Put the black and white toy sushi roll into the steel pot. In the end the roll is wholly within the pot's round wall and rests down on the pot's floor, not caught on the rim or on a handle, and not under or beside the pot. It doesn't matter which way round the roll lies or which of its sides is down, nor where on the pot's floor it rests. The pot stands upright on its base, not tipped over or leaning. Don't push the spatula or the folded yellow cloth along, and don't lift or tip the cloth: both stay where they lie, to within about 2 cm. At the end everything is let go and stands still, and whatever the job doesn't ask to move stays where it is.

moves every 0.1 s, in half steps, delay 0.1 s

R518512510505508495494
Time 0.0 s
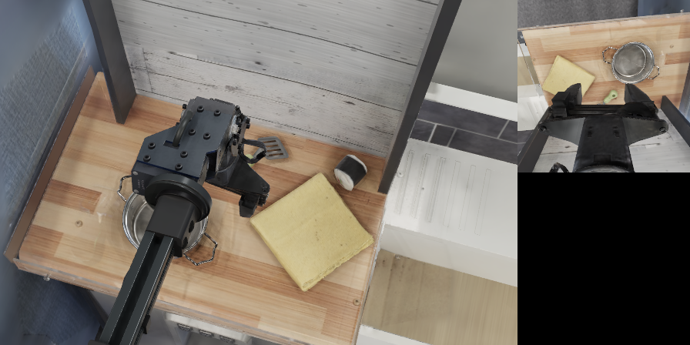C566 R489675319498600506407496536056

R537520519512518490494
R558534528517526485500
R575550531516530483500
R579558532516534483500
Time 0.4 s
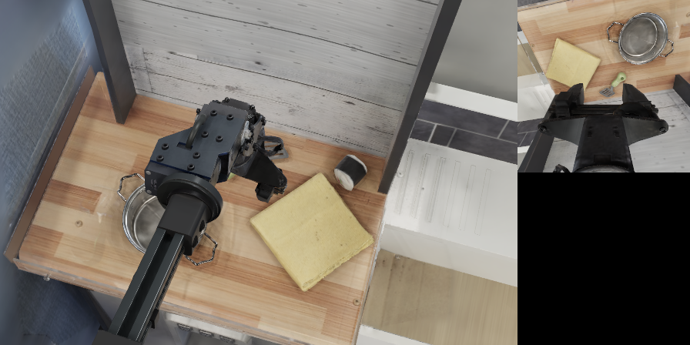C566 R499679327509598520413498549051

R579560534518536481500
R577564531518534481500
R574566529516532483500
R561562522513530484500
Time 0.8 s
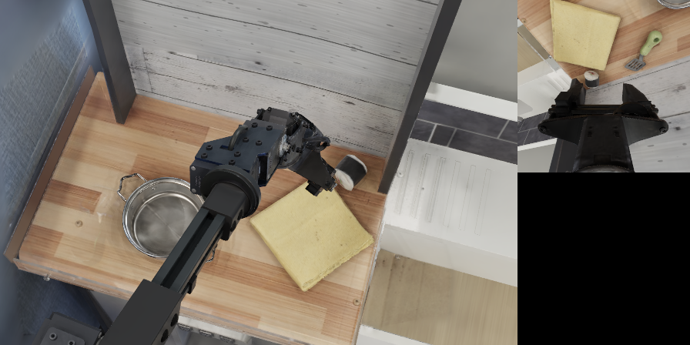C566 R515690336528591531428498569051

R551556520513526486500
R534544513506516491500
R523538507501508494500
R514518503
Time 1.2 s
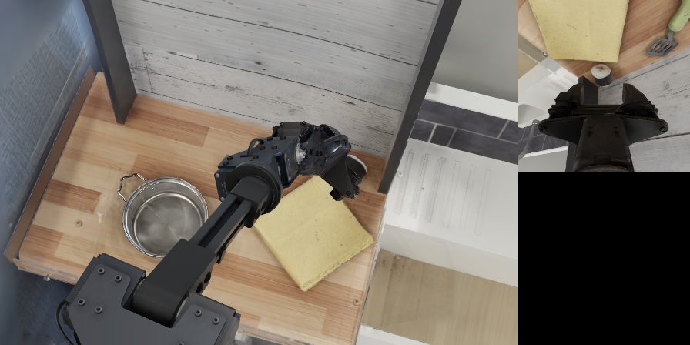C566 R522700339538587532438498578051

R506506499
R504498499
R504496499
R504496499
R504496499
R502498498
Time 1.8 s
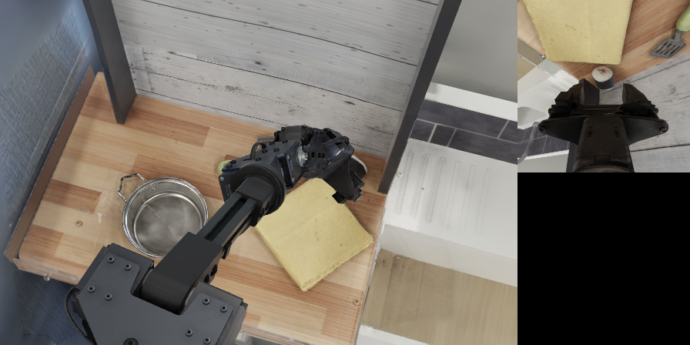C566 R523701339539587531438499579051

hold
hold
hold
R509516504
R517534509
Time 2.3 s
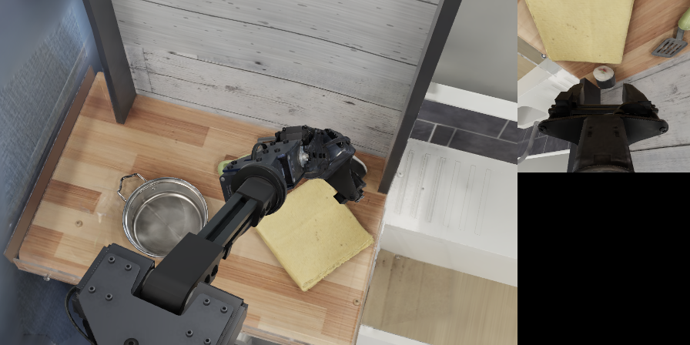C566 R523701339539586532438499578051

R519546508
R517544507500502502500
R513532507
R511524506
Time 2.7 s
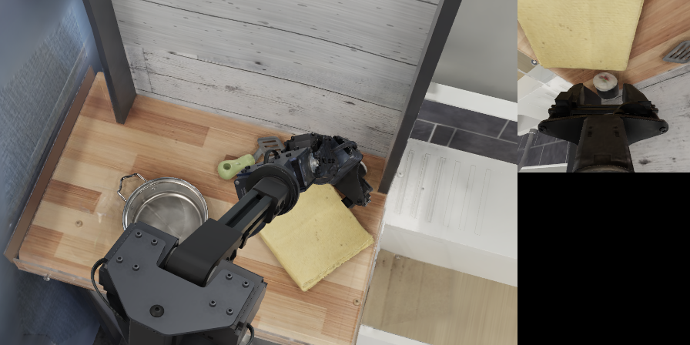C566 R527709340539587532439498579051

R505512505500500500460
R502506502500500500460
R502502500500500500463
R502502500500500500477
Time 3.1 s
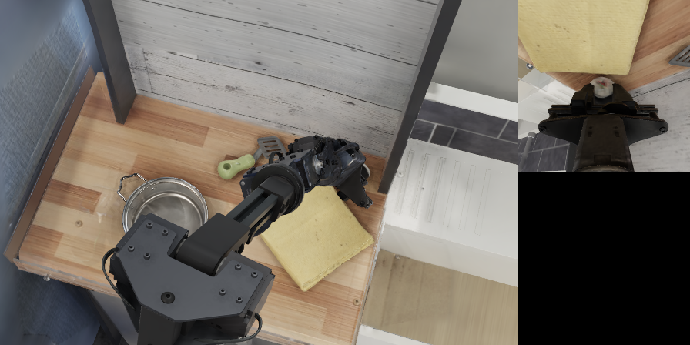C566 R527710341539587532439498579024

R502502500500500500477
R500502500498500500477
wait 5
R494476499
R486452497
R451440488
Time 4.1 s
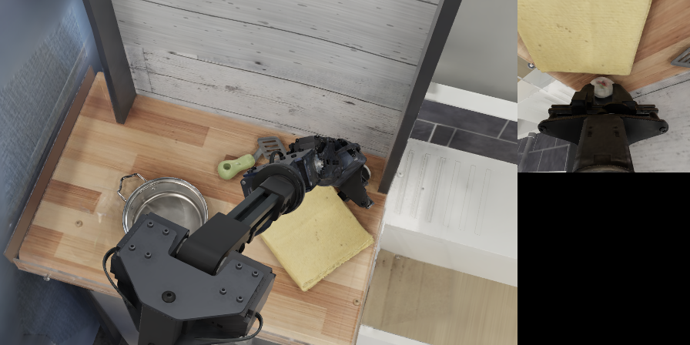C566 R527709340539588529440500580024

R422434483
R394450477
R387464472
R386476469
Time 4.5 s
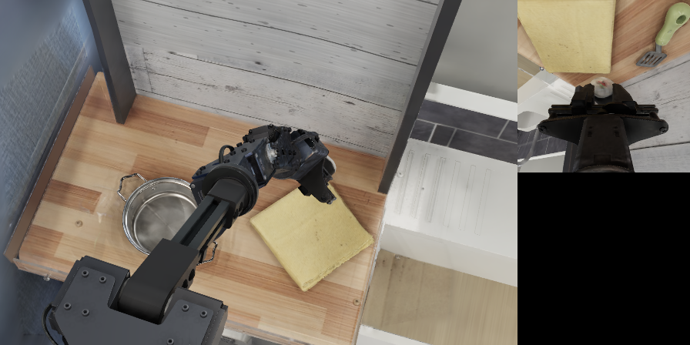C566 R511699336539587530441499581024

R385482471
R386490469
R386494467
R398502470
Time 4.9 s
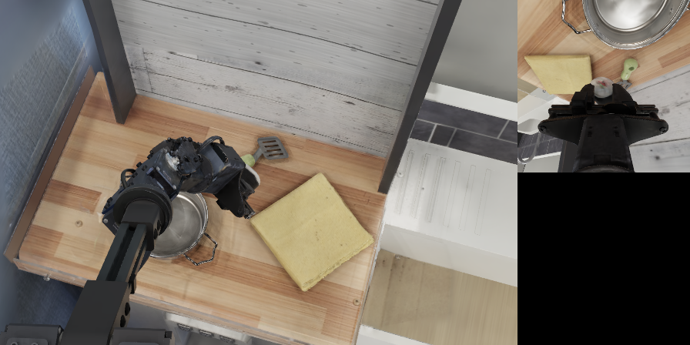C566 R489696331539587530441498581024

R411506474
R435510479
R452514483
R478510486
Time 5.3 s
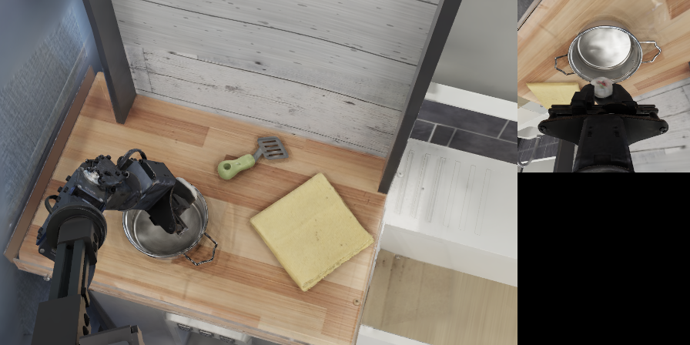C566 R475698328538587532440497580024

R492506490
R500504492
R500502492
R499500494
R500502492
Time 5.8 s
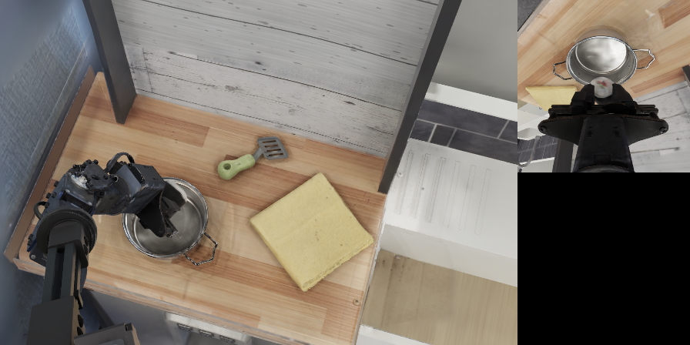C566 R474698327538587531439498580023

R499502496
hold
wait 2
R500522500
R502544500
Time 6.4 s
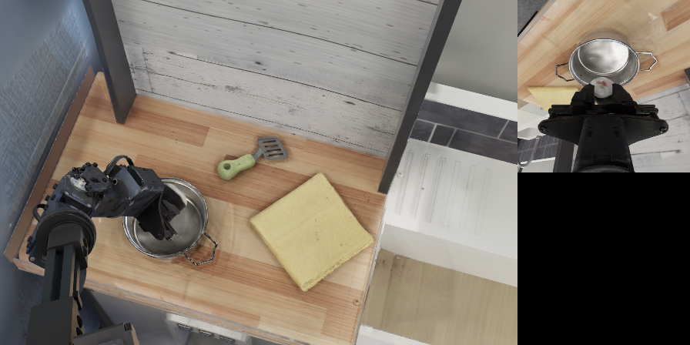C566 R475698327539586531440498580023

R500550502
R500552500
R498540500
R498532498
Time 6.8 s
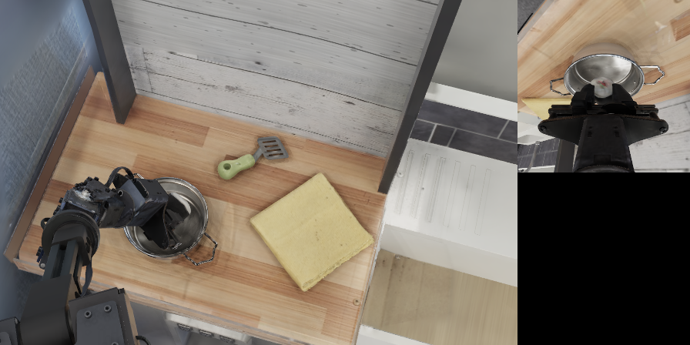C566 R475707327539586531440498580023

R500518500
R500508500
R498504502
R498504502
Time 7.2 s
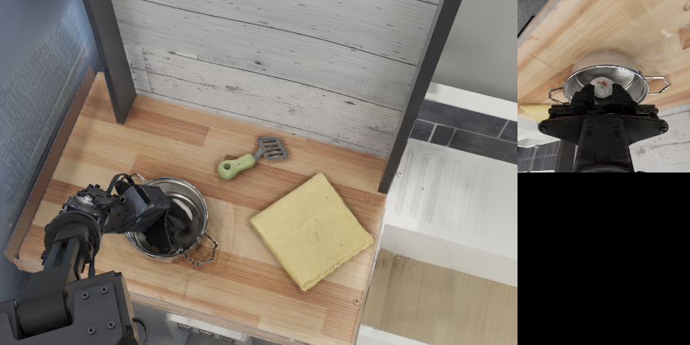C566 R475709327540586531440499580023

hold
R498502502
hold
hold
hold
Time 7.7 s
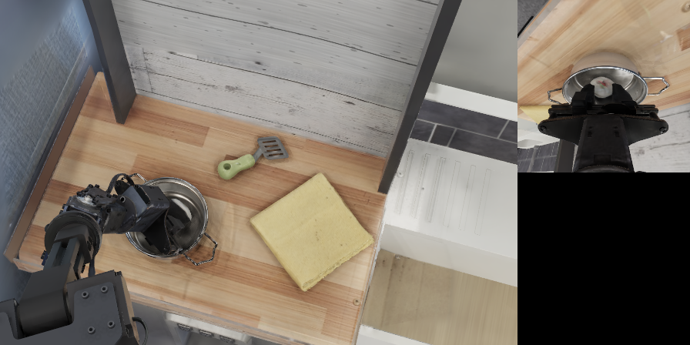C566 R475709327539587531440498580023

R500502500500500502518
R500500502500500502518
R500500500500500500515
hold
hold
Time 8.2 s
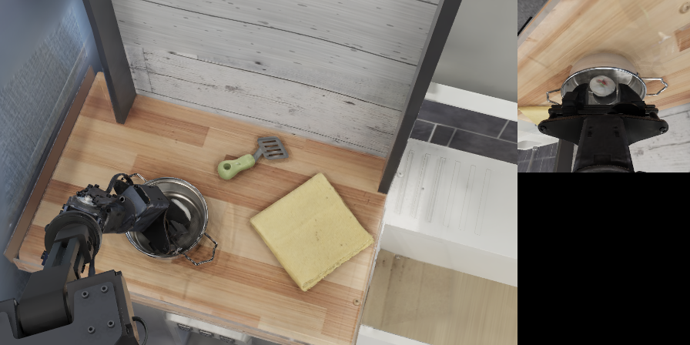C566 R474709327538587532439498579040

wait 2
R500474500
R500448500
R502422500502502500516
R499402506506502501516
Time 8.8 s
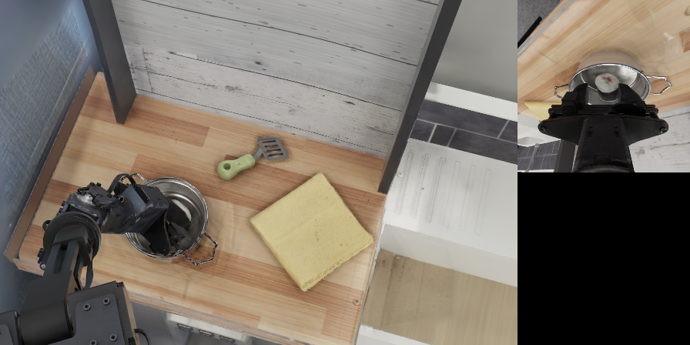C566 R475704325539588528439503579047

R498410510507502504509
R496428507506502503500
R499458504
R497480504
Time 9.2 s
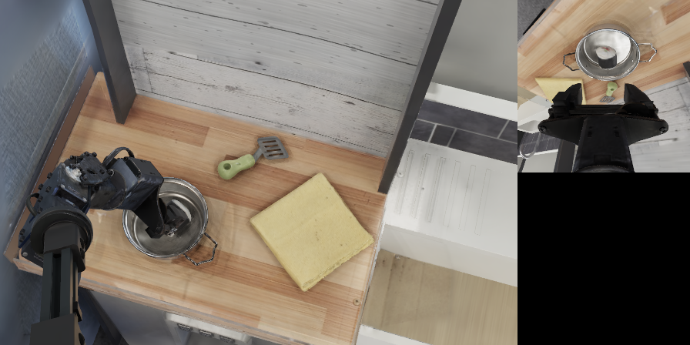C566 R475691326539587530439501579055

R498492502
R498492502
R500492502
R500492502
R500494502
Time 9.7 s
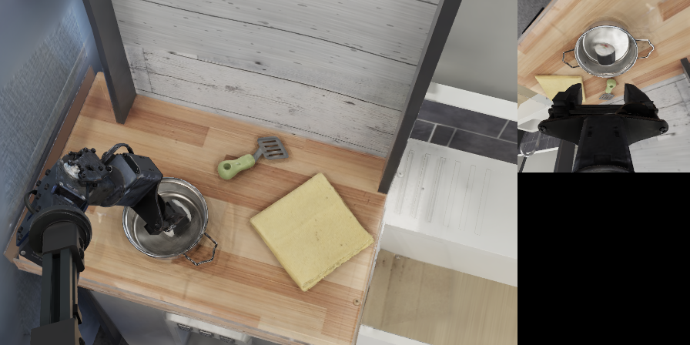C566 R475690326539587530439500579055

hold
hold
hold
hold
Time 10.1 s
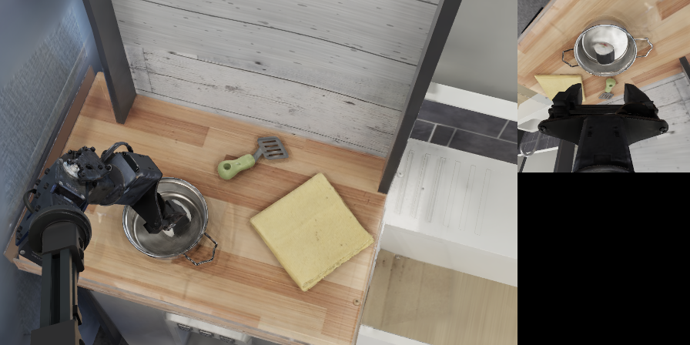C566 R474690326539587530439500579055

hold
hold
hold
hold
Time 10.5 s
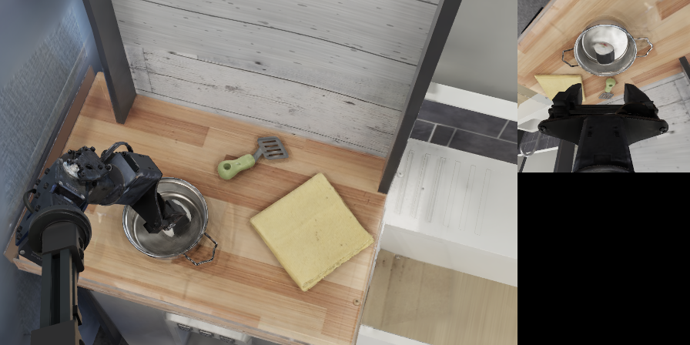C566 R474690326539587530439500579055

hold
hold
hold
hold
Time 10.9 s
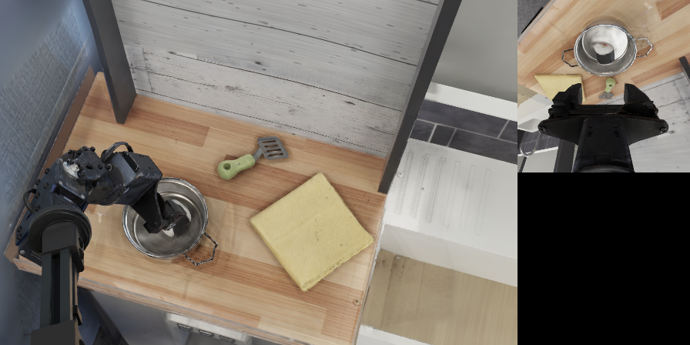C566 R474690326539587530439500579055

done
